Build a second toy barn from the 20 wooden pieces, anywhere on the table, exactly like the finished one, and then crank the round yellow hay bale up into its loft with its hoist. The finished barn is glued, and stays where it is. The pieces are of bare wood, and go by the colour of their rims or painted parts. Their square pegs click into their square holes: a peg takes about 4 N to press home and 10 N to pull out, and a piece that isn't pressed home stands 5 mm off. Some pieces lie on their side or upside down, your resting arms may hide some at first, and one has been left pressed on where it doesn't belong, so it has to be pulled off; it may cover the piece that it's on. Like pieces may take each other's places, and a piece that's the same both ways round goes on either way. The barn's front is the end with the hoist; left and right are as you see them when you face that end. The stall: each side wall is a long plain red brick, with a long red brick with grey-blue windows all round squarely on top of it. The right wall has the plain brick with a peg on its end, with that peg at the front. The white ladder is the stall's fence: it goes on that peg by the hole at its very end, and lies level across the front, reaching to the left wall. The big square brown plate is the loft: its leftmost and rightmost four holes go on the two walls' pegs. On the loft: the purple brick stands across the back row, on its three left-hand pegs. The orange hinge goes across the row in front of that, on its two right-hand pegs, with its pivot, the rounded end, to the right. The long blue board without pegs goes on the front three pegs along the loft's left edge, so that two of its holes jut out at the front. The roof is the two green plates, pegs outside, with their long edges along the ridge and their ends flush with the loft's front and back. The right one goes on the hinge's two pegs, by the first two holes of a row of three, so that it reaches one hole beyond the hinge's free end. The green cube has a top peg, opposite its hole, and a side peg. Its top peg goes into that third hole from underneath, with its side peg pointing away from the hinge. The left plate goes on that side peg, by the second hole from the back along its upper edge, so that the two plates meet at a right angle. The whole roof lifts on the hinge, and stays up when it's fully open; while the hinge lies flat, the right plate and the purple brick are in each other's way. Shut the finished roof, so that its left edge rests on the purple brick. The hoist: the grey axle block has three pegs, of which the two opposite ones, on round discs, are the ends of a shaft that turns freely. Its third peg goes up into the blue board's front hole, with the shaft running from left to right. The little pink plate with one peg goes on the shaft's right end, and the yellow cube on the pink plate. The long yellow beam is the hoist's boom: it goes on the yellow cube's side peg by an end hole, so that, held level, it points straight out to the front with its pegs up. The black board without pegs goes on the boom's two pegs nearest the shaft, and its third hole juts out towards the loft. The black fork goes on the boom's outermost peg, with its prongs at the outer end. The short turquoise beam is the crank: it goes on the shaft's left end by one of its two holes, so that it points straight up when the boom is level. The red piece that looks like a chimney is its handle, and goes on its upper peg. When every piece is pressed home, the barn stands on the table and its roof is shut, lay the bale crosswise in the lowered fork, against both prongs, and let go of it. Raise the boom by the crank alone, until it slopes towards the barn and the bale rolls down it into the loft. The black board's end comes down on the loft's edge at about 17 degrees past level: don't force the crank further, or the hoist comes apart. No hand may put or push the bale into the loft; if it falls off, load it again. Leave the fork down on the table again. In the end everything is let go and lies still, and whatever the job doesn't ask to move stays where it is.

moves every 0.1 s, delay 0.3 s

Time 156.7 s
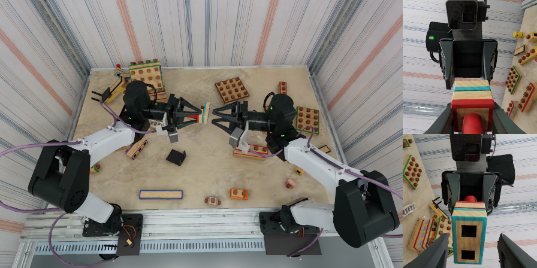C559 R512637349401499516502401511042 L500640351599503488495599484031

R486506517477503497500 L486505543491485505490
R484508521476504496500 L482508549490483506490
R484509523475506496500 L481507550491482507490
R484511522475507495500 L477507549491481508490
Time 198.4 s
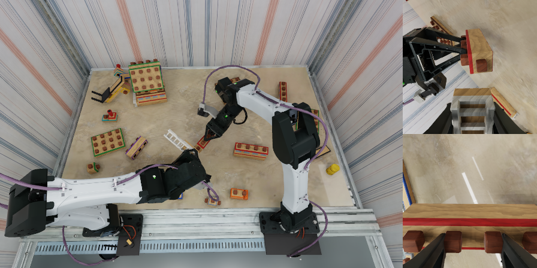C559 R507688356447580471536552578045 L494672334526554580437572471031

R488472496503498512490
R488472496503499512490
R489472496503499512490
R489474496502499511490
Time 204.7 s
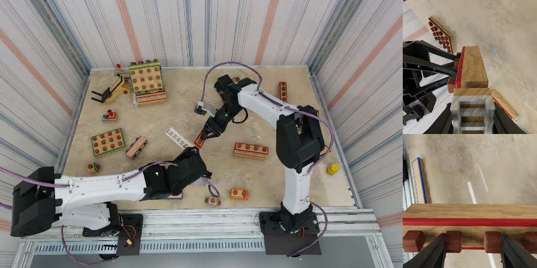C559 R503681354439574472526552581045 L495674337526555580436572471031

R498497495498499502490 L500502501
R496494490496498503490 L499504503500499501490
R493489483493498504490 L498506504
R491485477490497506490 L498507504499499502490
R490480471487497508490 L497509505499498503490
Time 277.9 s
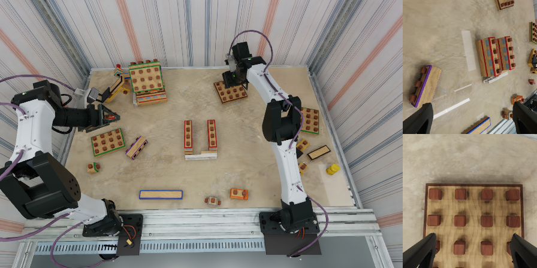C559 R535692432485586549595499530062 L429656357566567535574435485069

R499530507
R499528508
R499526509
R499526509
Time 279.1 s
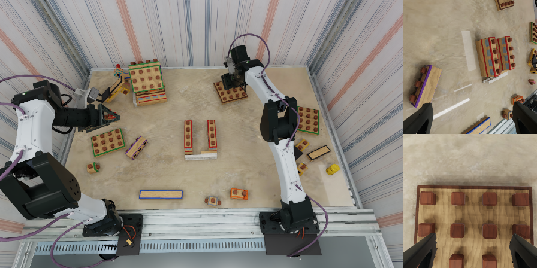C559 R535699435485586549595499530062 L429656357566567535574435485069

R501498502
R501499501
hold
R501499500500501500460
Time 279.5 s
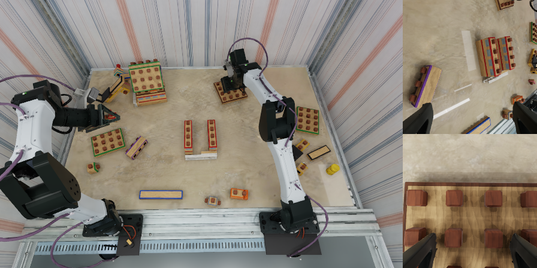C559 R535703435486587548595499530062 L429656357566567535574435485069

R501500500499501500460
R501500500499501500460
R500500499499500500460
R500500496498500500460
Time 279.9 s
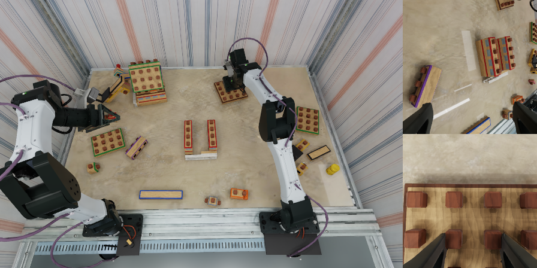C559 R535703435487586548596498529045 L429656357566567535574435485069

R500500496
R501500496
R501500497
R500500497
R500500498
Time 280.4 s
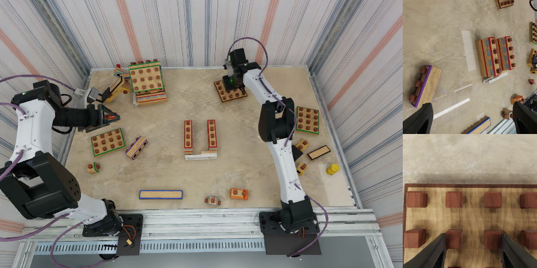C559 R535703436487586549596499529045 L429656357566567535574435485069

hold
hold
R499487494498500500490
R500474488496500499490
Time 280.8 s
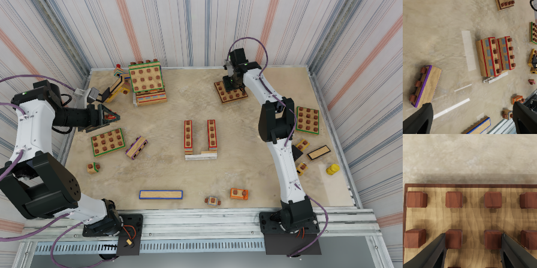C559 R535703435487587548596499529045 L429656357566567535574435485069

R496454480498496499490
R493442473499493500490
R489451470498488499490
R483448473501484500490
R479450478504481501490
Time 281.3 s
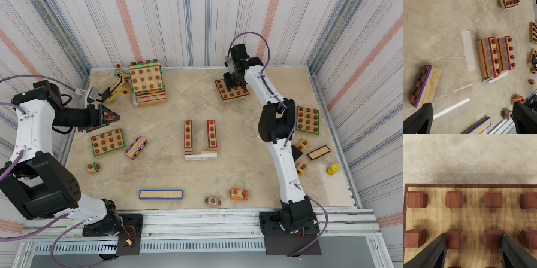C559 R536697432488589544596499529045 L429656357566567535574435485069

R478456479504480502490
R475461474503476502490
R472463469502472502490
R469464465502469502490
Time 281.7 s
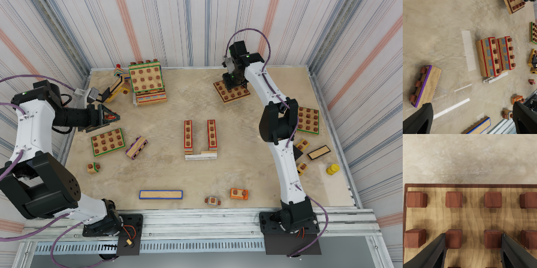C559 R533691426485590540592498540045 L429656357566567535574435485069

R467462464503467503490
R467462462503466504490
R469462461503466505490
R470464459503466506490
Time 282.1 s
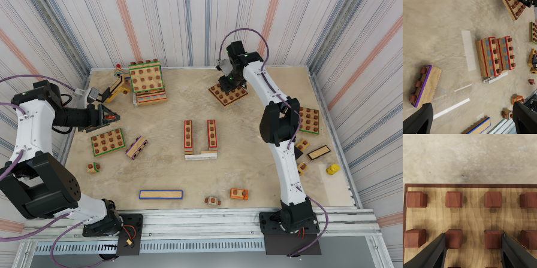C559 R527689419478592533580498560045 L429656357566567535574435485069

R471465457503466506490
R472464455503466507490
R472463454504466508490
R473463453504466509490
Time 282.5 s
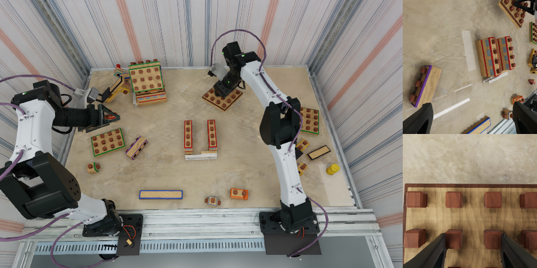C559 R520686411469592525563500577045 L429656357566567535574435485069

R474463453504466510490
R474463453504467511490
R476464454504469511490
R481467459503475510490
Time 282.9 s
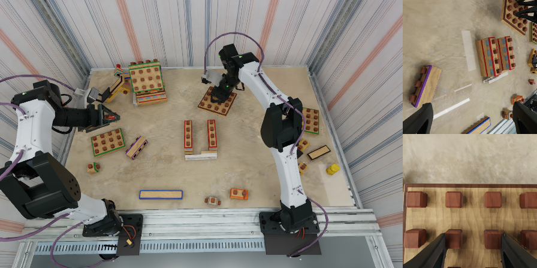C559 R513682400460591514536502593045 L429656357566567535574435485069

R484467463503478511490
R486469466503481510490
R488469468503483510490
R488470470503484510490
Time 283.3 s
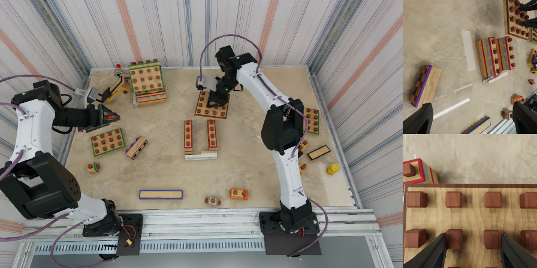C559 R509680393454589507516501599045 L429656357566567535574435485069

R489471474502487509490
R490475478502490508490
R491479480503491508490
R492483480502493507490
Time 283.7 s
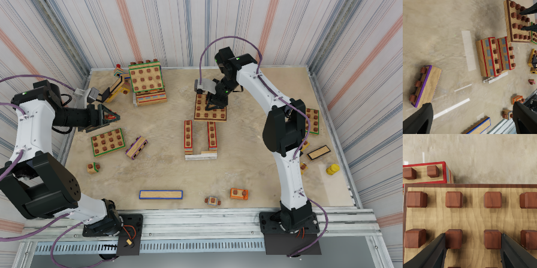C559 R507678388450587502504500600045 L429656357566567535574435485069

R492483482502494507490
R491480487503495508490
R490477490504495509490
R490474492505495509490
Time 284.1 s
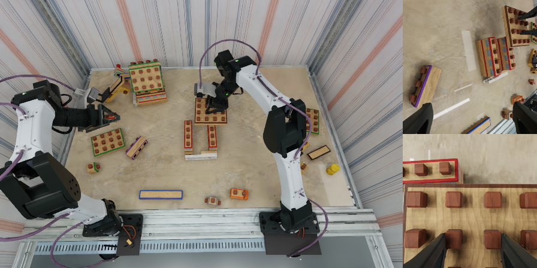C559 R507681384452588498501503600045 L429656357566567535574435485069

R490472492505495509490
R491472491505495509490
R491472491505495509490
R491472491505495509490
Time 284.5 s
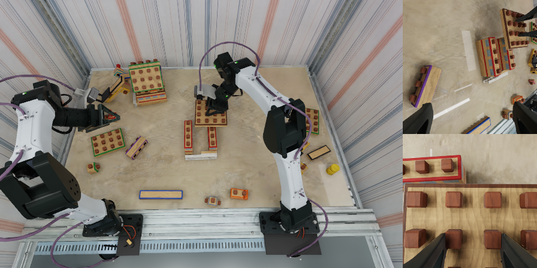C559 R507682384452588497501504600045 L429656357566567535574435485069

R491474493505496508490
R492480495504497506490
R495491497502498504490
hold
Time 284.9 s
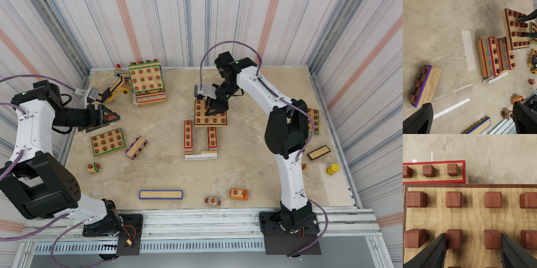C559 R506677383448585498499501600045 L429656357566567535574435485069

R501505500
R502504501
R501503502
R502503502
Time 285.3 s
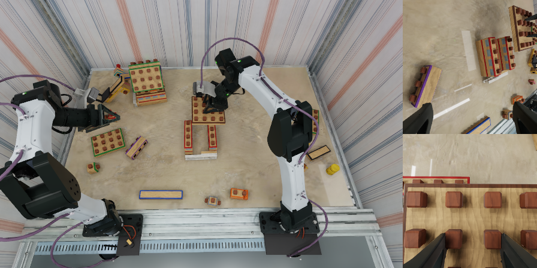C559 R504674382444583499496499600045 L429656357566567535574435485069

R502503502
R502503502
R501503501
R501503501
R500503501
R500503501
R500503500
R501503501
R501502501
R500502501
R500502500
R492500491500501500490
R485498483502503500490
R481497470502503500490
R478487464504502501490
R480476469507502503490
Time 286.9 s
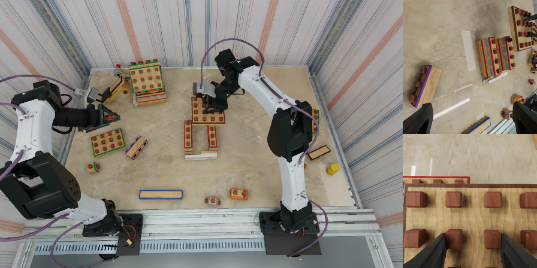C559 R504676381445583498496500600045 L429656357566567535574435485069

R487475483508503504490
R495487491506503502490
R499499495505503501490
R500504495503503500490
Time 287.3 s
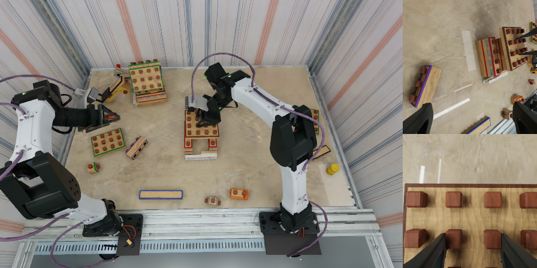C559 R497678368445583495494502600045 L429656357566567535574435485069

R499500496504502500490
R498493499505502501490
R499492501505502501490
R501493500504502500490
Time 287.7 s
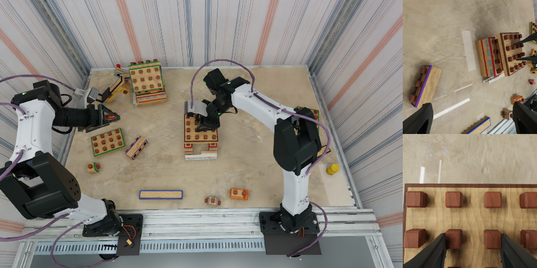C559 R497682365445584495495502600045 L429656357566567535574435485069

R501493500504502500490
R501494499504502500490
R502497498503502499490
R502499498
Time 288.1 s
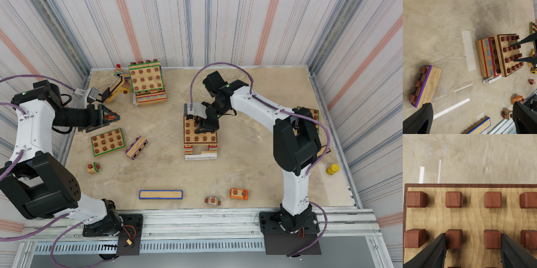C559 R496683365445583496495501600045 L429656357566567535574435485069

R502498498
R503498497
R503498497
R503498497
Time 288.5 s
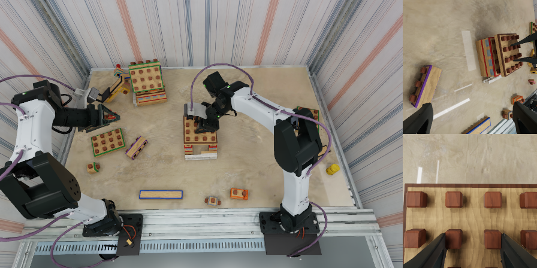C559 R496683365444583498495499600045 L429656357566567535574435485069

R503498497
R503498497
R503498497
R502498498
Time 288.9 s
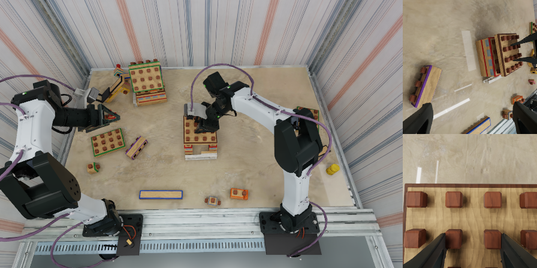C559 R496683365444583498495499600045 L429656357566567535574435485069

R501497499
R500496500
R500495501
R500496500
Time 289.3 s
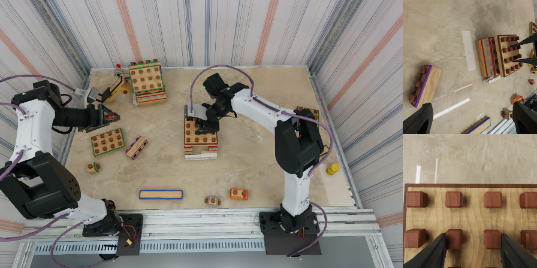C559 R497684364446584499496499600045 L429656357566567535574435485069

R500496500
R500496500
R500498500
hold
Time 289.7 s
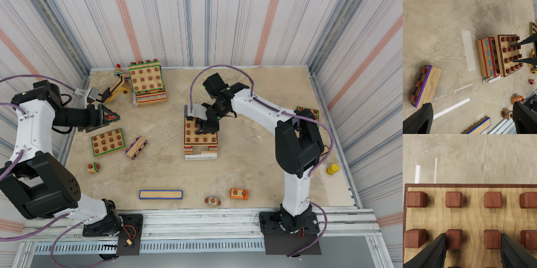C559 R497683364446584499497499600045 L429656357566567535574435485069

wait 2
R501501500
R502503501499499501490
R501503501
R501503500
R500503500
R500503499
R500503499
R500503500
R500503500
R500503499
R500503499
R500503500
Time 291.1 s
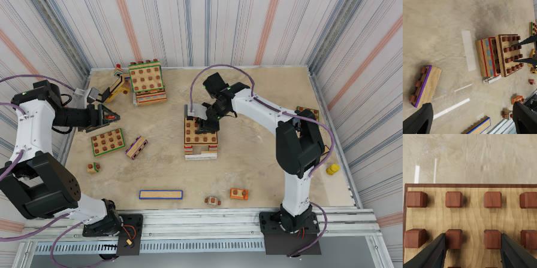C559 R497683364445584500496498600045 L429656357566567535574435485069

R500503500
R500504500
R500504499
R500504500
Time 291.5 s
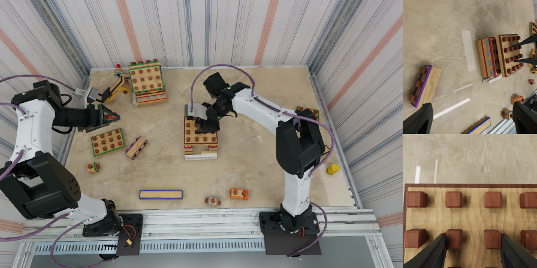C559 R497682364444583499496498600045 L429656357566567535574435485069

R500504500
R500503500
R500503500
R500503500
R500503500
R500503500
R500503500
R500503500
R500503500
R500503500
R500503500
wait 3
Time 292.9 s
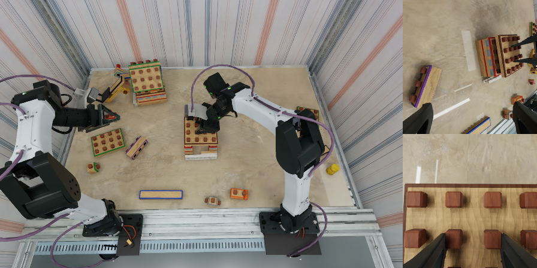C559 R497683364445583498496499600045 L429656357566567535574435485069

hold
hold
R500501501
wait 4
R499502501
R499502500
R499502500
R500502500
hold
hold
hold
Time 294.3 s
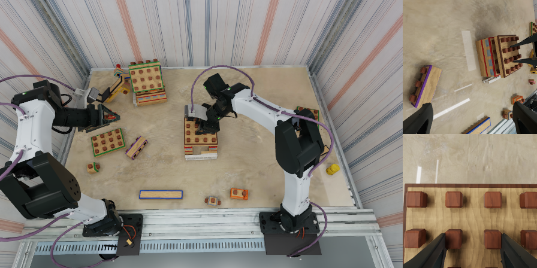C559 R497684364444583498496499600045 L429656357566567535574435485069

hold
R499500501500501500490
R499501501500502500490
hold
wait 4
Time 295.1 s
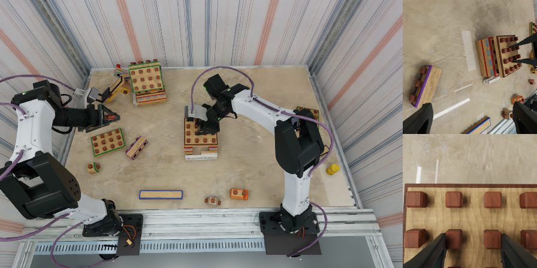C559 R497684364444583498496499600045 L429656357566567535574435485069

hold
hold
hold
hold
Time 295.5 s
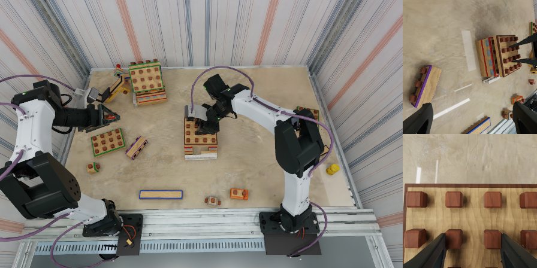C559 R497684364444583499497500600045 L429656357566567535574435485069

hold
hold
R500500500
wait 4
R501502499500500498490
R502503498500500496490
R501503499500500495490
R500503499500500495490
R500502499499500496490
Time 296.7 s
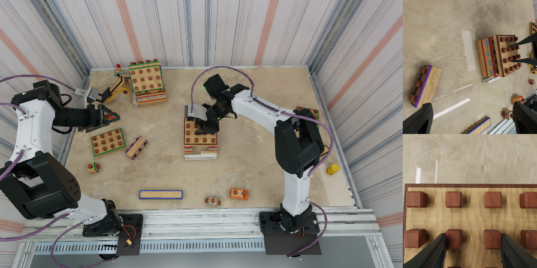C559 R497685364445583499497499600045 L429656357566567535574435485069

R500502499499500496490
R500501499499500497490
R500501499499499497490
R500501499498499497490
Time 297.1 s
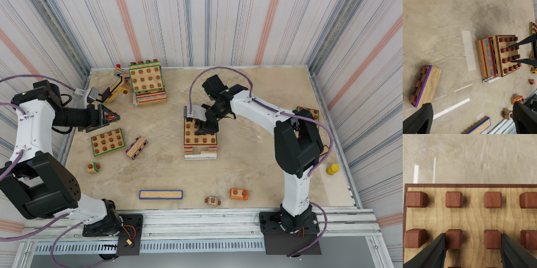C559 R497685364446584500498498600045 L429656357566567535574435485069

hold
hold
hold
hold
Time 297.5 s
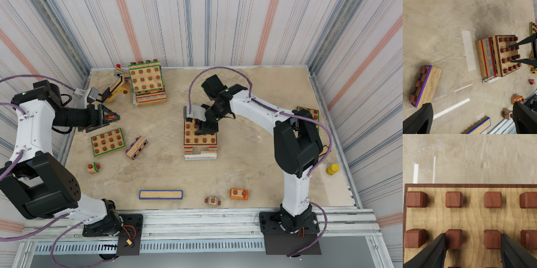C559 R497685364447585500498499600045 L429656357566567535574435485069

R501500499500500499490
R502500499
R501500499
R501499499
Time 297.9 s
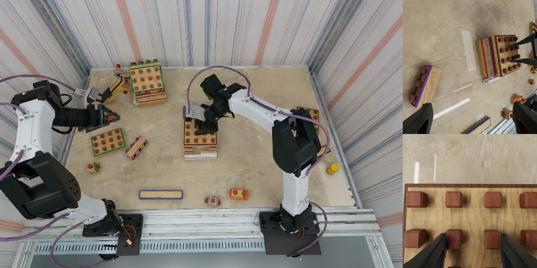C559 R496685364449586499498499600045 L429656357566567535574435485069

hold
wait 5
R501499500500500500514
R501499500500500500513
R501499500500500500512
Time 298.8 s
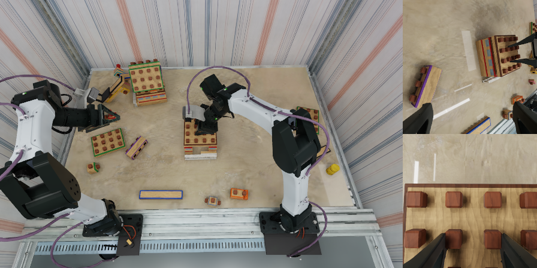C559 R496685364449586500498499600045 L429656357566567535574435485069

hold
R498498501
R498498501
R503493501502499501500 L503503503495499501460
